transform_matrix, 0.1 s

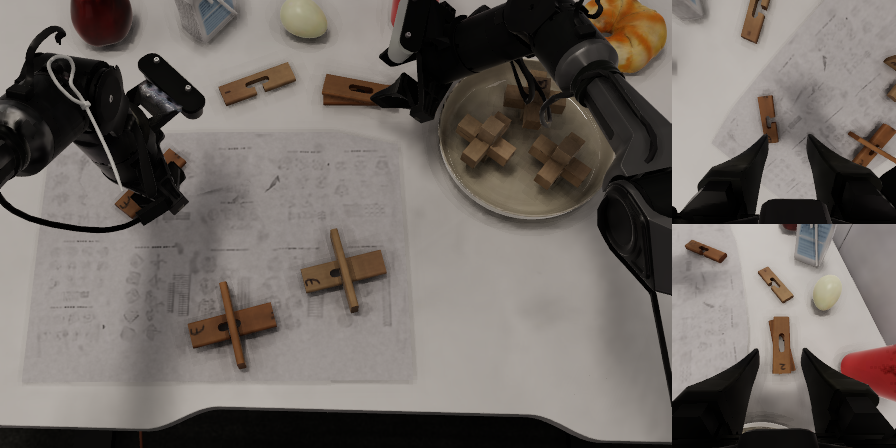R 503 -22 56, 12 66 -74, 98 -18 0, 50. L 346 228 84, 10 -7 -99, -67 -74 -1, 46. Camera -1 26 859, 37 0 -93, 4 -100 1
right matrix: 0.131 0.984 0.118 0.503 0.732 -0.177 0.658 -0.022 0.668 0.000 -0.744 0.056; gripper: 0.050
left matrix: 0.734 -0.672 0.096 0.346 -0.668 -0.740 -0.075 0.228 0.121 -0.009 -0.993 0.084; gripper: 0.046

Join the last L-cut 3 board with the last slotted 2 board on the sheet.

right matrix: 0.132 0.984 0.119 0.503 0.732 -0.178 0.658 -0.022 0.669 0.001 -0.743 0.056
left matrix: 0.766 -0.640 0.056 0.351 -0.639 -0.768 -0.039 0.244 0.068 -0.006 -0.998 0.073; gripper: 0.047
